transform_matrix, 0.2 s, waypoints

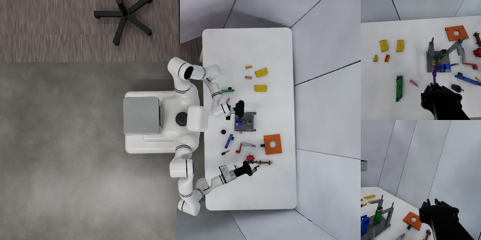R 414 -257 238, 92 39 1, 37 -88 31, 20. L 292 45 91, 27 -2 -96, -5 -100 0, 6. Camera -17 -50 2007, 0 3 -100, 100 -2 0
right matrix: -0.127 0.365 0.922 0.414 0.278 -0.879 0.387 -0.257 0.952 0.306 0.010 0.238; gripper: 0.020
left matrix: 0.961 -0.049 0.272 0.292 -0.046 -0.999 -0.018 0.045 0.273 0.004 -0.962 0.091; gripper: 0.006

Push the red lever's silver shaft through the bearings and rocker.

right matrix: 0.067 0.299 0.952 0.421 0.054 -0.954 0.296 -0.269 0.996 0.031 -0.080 0.228
left matrix: 0.962 -0.043 0.268 0.290 -0.039 -0.999 -0.018 0.044 0.269 0.007 -0.963 0.090; gripper: 0.000
